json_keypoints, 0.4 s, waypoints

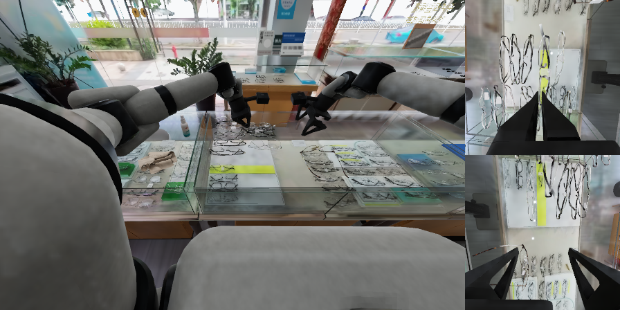R 555 -209 107, 11 34 -93, 99 -1 11, 89. L 575 4 95, 10 -39 -92, -100 -5 -8, 5. Base. Camera 62 61 439, 70 0 -71, 0 -100 0
{"right": {"points": [542.3, -249.7, 219.2, 501.4, -208.3, 101.1, 609.4, -209.8, 113.1]}, "left": {"points": [563.1, 50.9, 204.9, 562.2, 3.4, 94.0, 587.0, 4.5, 96.1]}, "base": [0.0, 0.0, 0.000]}

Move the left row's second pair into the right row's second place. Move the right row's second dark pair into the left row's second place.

{"right": {"points": [541.9, -269.7, 220.0, 499.6, -227.0, 102.5, 608.8, -229.1, 113.7]}, "left": {"points": [565.2, 12.9, 193.2, 568.0, -34.3, 82.5, 587.9, -33.6, 84.5]}, "base": [0.0, 0.0, -0.002]}
